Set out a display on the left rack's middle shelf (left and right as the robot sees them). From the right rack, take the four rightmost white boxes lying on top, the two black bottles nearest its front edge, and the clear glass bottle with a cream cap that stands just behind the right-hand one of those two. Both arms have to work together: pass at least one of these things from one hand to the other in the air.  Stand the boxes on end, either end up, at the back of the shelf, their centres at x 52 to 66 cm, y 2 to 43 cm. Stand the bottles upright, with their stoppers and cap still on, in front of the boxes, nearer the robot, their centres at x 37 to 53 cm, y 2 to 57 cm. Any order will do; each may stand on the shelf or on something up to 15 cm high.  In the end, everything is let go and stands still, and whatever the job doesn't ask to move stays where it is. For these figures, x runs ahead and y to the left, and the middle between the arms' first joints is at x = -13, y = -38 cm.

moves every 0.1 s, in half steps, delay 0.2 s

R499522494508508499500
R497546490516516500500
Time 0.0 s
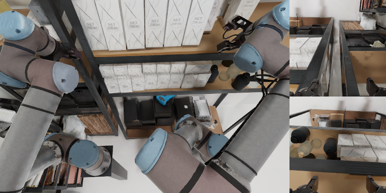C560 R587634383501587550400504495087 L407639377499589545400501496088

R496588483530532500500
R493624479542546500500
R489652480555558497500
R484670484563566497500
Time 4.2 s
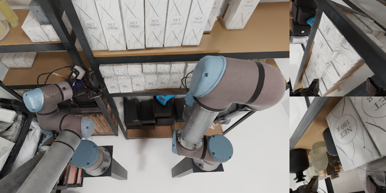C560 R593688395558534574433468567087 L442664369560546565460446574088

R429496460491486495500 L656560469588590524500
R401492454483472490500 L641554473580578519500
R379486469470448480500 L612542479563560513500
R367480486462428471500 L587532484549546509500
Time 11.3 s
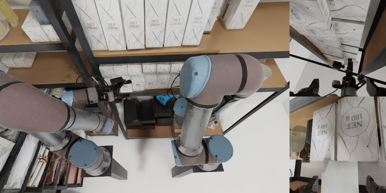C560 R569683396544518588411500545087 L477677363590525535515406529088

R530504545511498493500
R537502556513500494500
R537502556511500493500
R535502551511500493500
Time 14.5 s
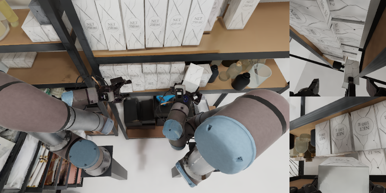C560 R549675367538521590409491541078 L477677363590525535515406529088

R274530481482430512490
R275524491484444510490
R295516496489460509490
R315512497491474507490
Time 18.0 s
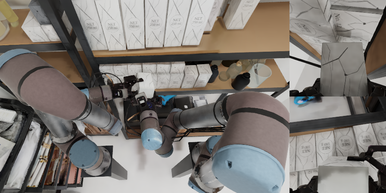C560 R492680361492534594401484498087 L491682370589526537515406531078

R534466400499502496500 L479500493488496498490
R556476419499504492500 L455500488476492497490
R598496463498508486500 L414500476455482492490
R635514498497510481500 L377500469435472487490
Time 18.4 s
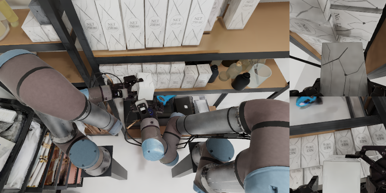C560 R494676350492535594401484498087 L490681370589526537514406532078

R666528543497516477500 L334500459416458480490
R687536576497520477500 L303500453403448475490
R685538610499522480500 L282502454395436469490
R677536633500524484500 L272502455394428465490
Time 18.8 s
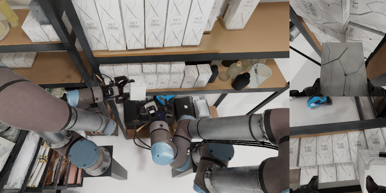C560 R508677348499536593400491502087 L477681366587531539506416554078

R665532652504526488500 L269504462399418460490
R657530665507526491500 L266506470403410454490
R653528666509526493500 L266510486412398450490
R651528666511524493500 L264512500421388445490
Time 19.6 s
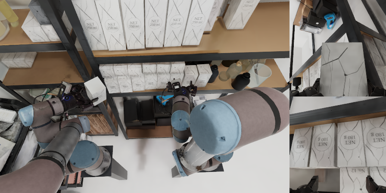C560 R546685383521532592402499522087 L422683362562544565433485573078

R553512572506504497500 L285528610492374458490
R535506567 L295526625503382466490
R534502559 L309522641511396477490
R540500550 L319520655516406488490
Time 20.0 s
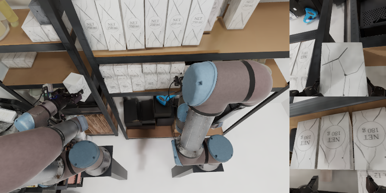C560 R556687394524528593403500525087 L395687372527544585404508526078

R542500544 L330518666518418498490
R543502538 L341518674517428506490
R536502529 L345520676514440512490
R529502524 L345520676512450516490
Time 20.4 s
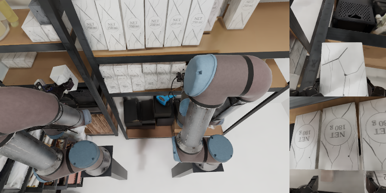C560 R561687400525527593403500526087 L373690390493539592402514487078

R520500515 L341522674508464515490
R513500510 L335522669506474515490
R493500481498500502500 L328522662502488514490
R474500454496500501500 L321524655500500512490
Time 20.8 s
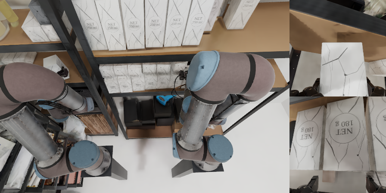C560 R564687403525527593403500526087 L355692412471533590406510467078

R455498433494494501500 L314524646496516512490
R438498421492490503500 L309524639495530509490
R430490450492470501500 L317522624493536507490
R426482482492450501500 L327520614493540507490
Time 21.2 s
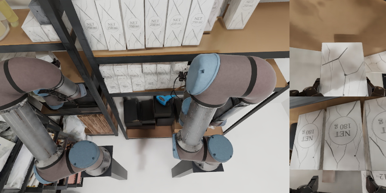C560 R562687399524529593403500525087 L334695431469532590406505465078

R420476507492434501500 L352520593495536505490
R418470525494424499500 L375518576495530503490
R430472525496434499500 L408522552497522504490
R443476520498444500500 L437526536498514502490
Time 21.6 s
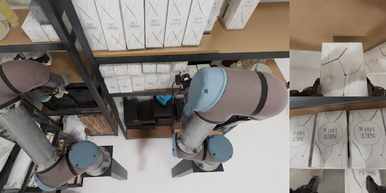C560 R553686396508533594400500508087 L314697446482533592402501480078

R460482513498462500500 L461528521498508502490
R475488509500474500500 L476528511
R485492506500484500500 L487522504
R492494503500492500500 L492516501
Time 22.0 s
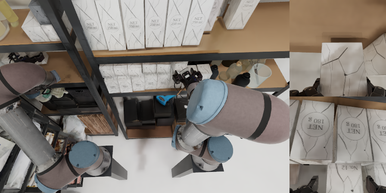C560 R546683398485534593401500484087 L306699451488534593401500487078

R496496501 L494510499
L496508499
L496506499
L496504499
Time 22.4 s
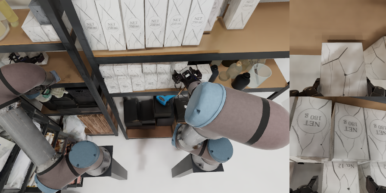C560 R544682399480534592402500479087 L305701451489535593401500488078

hold
hold
hold
hold
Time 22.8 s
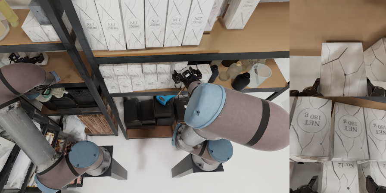C560 R544682399480534592402500479087 L304702451489535593401500488078

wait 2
R501506508506498503500 L502504500
R500510516512494504500 L502508500
R499514520516492504500 L502508498500500500514
R497516522518492504500 L502508498500500500510
R498514516516494504500 L502506498500500500510
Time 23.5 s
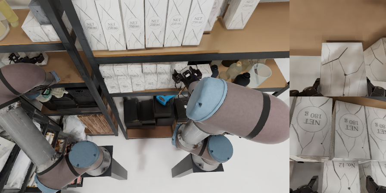C560 R545682400479532592402500478087 L304702451488534593401500488078

R496510512512496504500 L502504498500500498509
R495508524516498504500 L506494473500500498506
R491506537520498505500 L510486445
R487504551527496508500 L533472420502494498500
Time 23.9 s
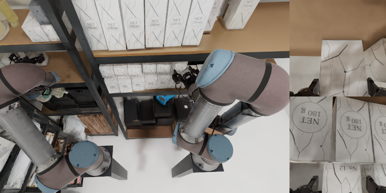C560 R544684402476526594403500475087 L304702451488534593401500488088

R485502563533494511500 L556456403504488501500
R486502559533494511500 L604452403510474501500
R489502551531492508500 L644450409514462502500
R491502535523494507500 L678448409516460504500
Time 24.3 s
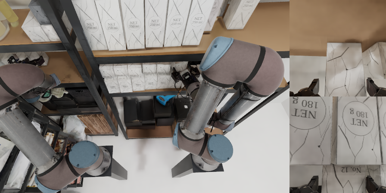C560 R544684408475515596403500474087 L307700443487534593401501486088

R493502523516494504500 L697446404517462506500
R494502513510496503473 L704450393514482512500
R495502507504498503473 L706454385510500517500
R495500503502498500473 L705460377507528525500
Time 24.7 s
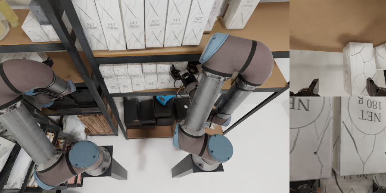C560 R543684413472504596404500472087 L327694433472528592404500471088

R498500500 L703466372502548533500
R498500500500500500482 L702474366501570540500
R498500498500500500482 L703478362500586546500
R501492490506502503482 L703480360499594554500
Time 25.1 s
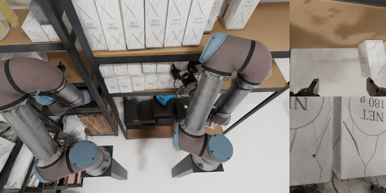C560 R542684414471503596404500471078 L351690419477523594403492478088

R504482482510504503490 L701482356502598559500
R508482475498514500490 L703482356505600565500
R512484471482526496490 L704484354509600570500
R518484460467542493490 L703484356514600575500
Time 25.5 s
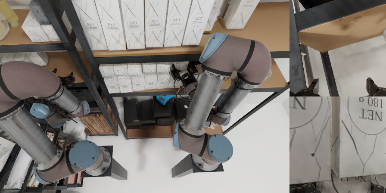C560 R542683413472501596404500472078 L376687403508522597405471515088

R520482446456552494490 L701484356520598577500
R526472415464560495490 L706482365526596576500
R530460385476564497490 L711482374532596573500
R522456343490560499490 L719480391537594566500
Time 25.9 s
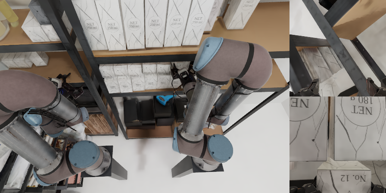C560 R544681409486511598401499486078 L400685386540526588432444547088

R512456310500556500490 L725480406541590556500
R488466294505540505490 L729478420544588546500
R468478292509528507490 L731476433545584539500
R429494309502506512490 L730474445544578530500
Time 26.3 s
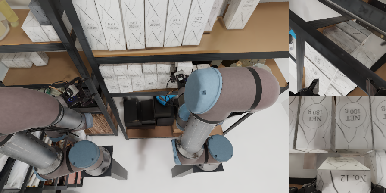C560 R546676393511519598401500511078 L426683373564529571472422557088

R396508328496488518490 L726474454543574524500
R354520361485470522490 L703474463540564518500
R322530387477456523490 L681476472535556513500
R302530424475458521490 L642480481527544508500
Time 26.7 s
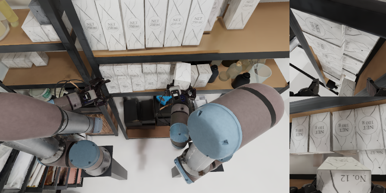C560 R538675370515518597402495517078 L453680366581528552501411546088

R290528455475464519490 L611486487520534505500
R305522481480476513490 L576490492514522502500
R320516500485486508490 L549494495510514501500
R357510509489492505490 L531496496506508501500
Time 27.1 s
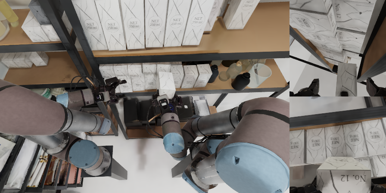C560 R515679360497528596401487501078 L472678364589526538513407533088

R391506513492498503490 L516498498
R426504512 L508498499
R452502510 L504500501
R473500506
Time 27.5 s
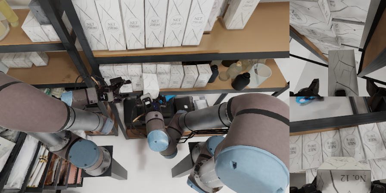C560 R497680361492533594401484497078 L476677363590525535515406530088

R485500504
R494500501
hold
hold
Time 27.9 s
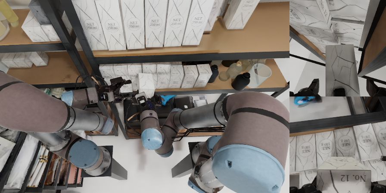C560 R493681362492534594401484498078 L477677363590525535515405529088

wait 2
L521506509496498501500
L544512518490498501500
L563518527490498503500
L577522531490498501500
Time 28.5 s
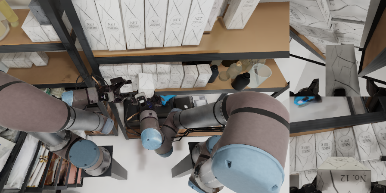C560 R492681362492535594401484498078 L477677363590525535515406530088

L575522530494498501500
L569520528
L554514520
L539510513
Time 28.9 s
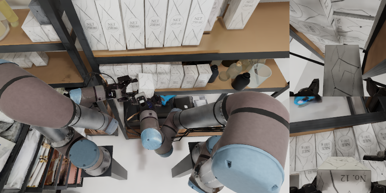C560 R492681362492535594401484498078 L485680367590528535516407534088

L525506508500500500472
L516502504500500500472
L508500503500500500472
L502498500
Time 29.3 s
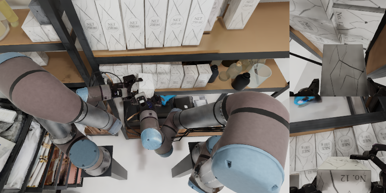C560 R492681362492534594401484498078 L491681369589528535516407534088

R500500500500500500514 L500500500500500500482
R500500500500500500509 L500500500500500500482
R498500498500500500509 L500500500500500500482
R498500498500500500510
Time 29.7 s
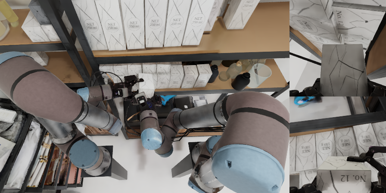C560 R492681362492534594401484498078 L491681369589528535516407534078

R502490472500500500505
R503480446
R510468413
R514460387
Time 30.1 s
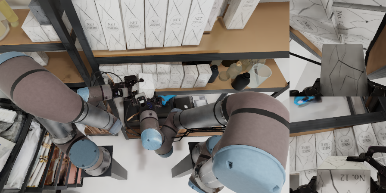C560 R492680361492534594401484498087 L491682369589528535516407534078

R536468400499502494500 L477500493490496497490
R557480421499504490500 L455502488478490495490
R602500466498508484500 L412506476459480490490
R637520501497512477500 L377510467441472486490
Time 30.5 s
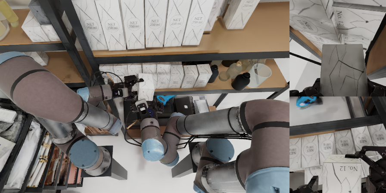C560 R494676349493535594401484498087 L491681369589528535515408535078

R662534555498518473500 L336514459424460479490
R674542597500520472500 L305516453411450474490
R660544641504522474500 L284518452405440469490
R642540671509522479500 L276518455402434466490
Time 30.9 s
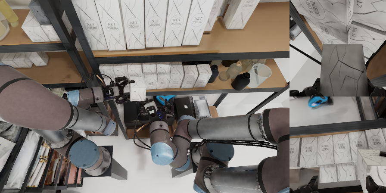C560 R508677349500536593400492503087 L477682366587531538506417555078

R623538689512520486500 L271518462404426461490
R610536697514516490500 L270518468409420457490
R594532682513512496500 L268518484415412454490
R578530666510508499500 L268518496422404451490
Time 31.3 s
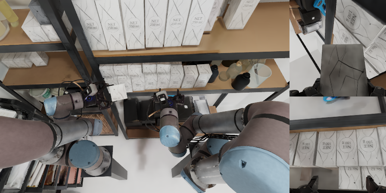C560 R525683368511533594401500512087 L451685362580538546479446581078

R560524637508504501500 L269518523434394449490
R545518613506502501500 L270520543443386448490
R529512595 L276522570458382450490
R521508584 L282524591470380455490
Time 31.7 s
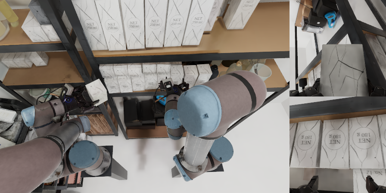C560 R535686388515529595401501516087 L423687362566542562440481577078

R527504568 L291524613483384463490
R537502558 L299522626492390471490
R540502546 L311520644503400480490
R543502540 L321518655510410489490
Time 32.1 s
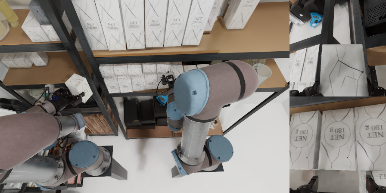C560 R538687398515528595401500516087 L397691372538544582409504540078

R536502531 L336516667516422502490
R529502524 L347516677516432512490
R520500517 L356518682516444518490
R513500510 L360518685513454520490
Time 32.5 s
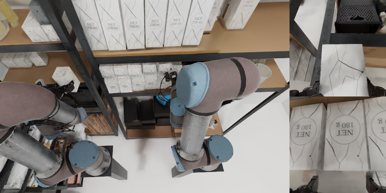C560 R543687403515528595401500516087 L375693390506541591400508503078

R494502485498500500500 L363520687510468517490
R479502463496500501500 L363522687506478515490
R460500440494498501500 L365524687505494509490
R446498426492494501500 L364528685501506504490
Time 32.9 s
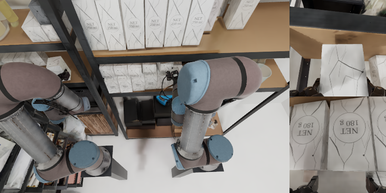C560 R544687404515528595401500516087 L358695412485535592401501483078

R433490446494478501500 L371528674500516500490
R425482472496464499500 L379526663498522498490
R418476497500450500500 L399524635498522498490
R413472514500440500500 L414522611498520498490
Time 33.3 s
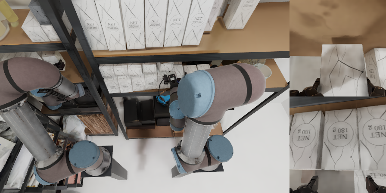C560 R538687397512530595401500512087 L342698435484534593401499483078

R427476518502448500500 L439524578498514498490
R441480516502456500500 L456528553500510498490
R460486511502470500500 L474528531
R473490506500480500500 L486526516
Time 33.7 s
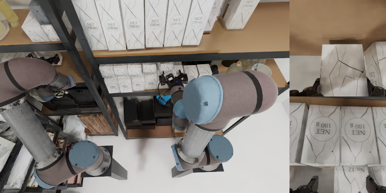C560 R528684397491531595400500491087 L332701449492534594400500492078

R485494504500488500500 L493520509
R492498503500494500500 L495512503
L498506502
L498504500
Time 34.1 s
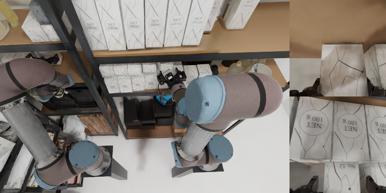C560 R524682398482530594402500481087 L330704452494534594400500494078

L498504500
L498504500
L498504500
L498504498
L498504498
L498504498
R499502508512500502500 L498504498498498500514
R498506516524500505500 L498504498498498500509
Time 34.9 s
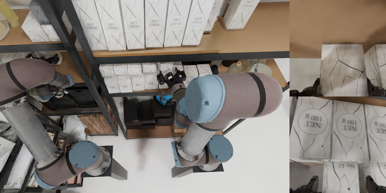C560 R524683399481530593402500480087 L330704452494534594400500494078

R497508520531500506500 L499504496498498500509
R497510522535500507500 L499504496498500500510
R498508518527500506500 L502492472500500500506
R498506512522500505500 L505480448
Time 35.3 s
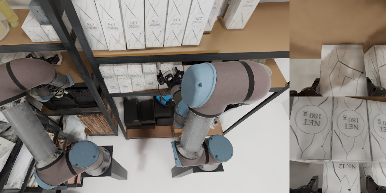C560 R524683400480523595402500480087 L329704452494534594400500493084

R494506525518500504500 L524466412500494500500
R492504541518500504500 L542456385500490502500
R494504558518494504500 L583452368499480504500
R497502568516486504500 L618452359499472506500
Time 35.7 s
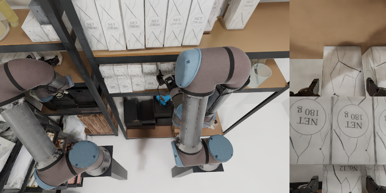C560 R524684403480512597402500480087 L330703447493534594400500493087

R499502566514482504500 L647454355499480508500
R502500561510480503500 L662456349499490510500
R504500547506484501500 L669458346496512512500
R504500533504488501500 L671462344496530514500
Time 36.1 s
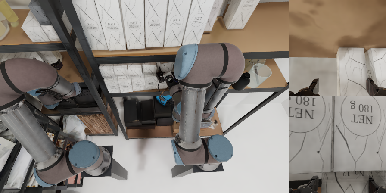C560 R523684410476505597403500476087 L343698431484535592401498484087

R503500521502494500472 L675466344496548516500
R500502512500496500472 L677470347496562518500
R501502506500498500472 L682470349498574526500
R500502502 L684472350500584532500
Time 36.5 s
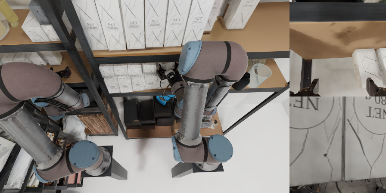C560 R523684415471503596404500471087 L363693413491536593401492494087

R500500498500500500482 L688472352506592543500
R500500498500500500482 L689472356513600552500
R504490488506502503482 L695472361524608564500
R507480479512504504490 L696472365535614571500
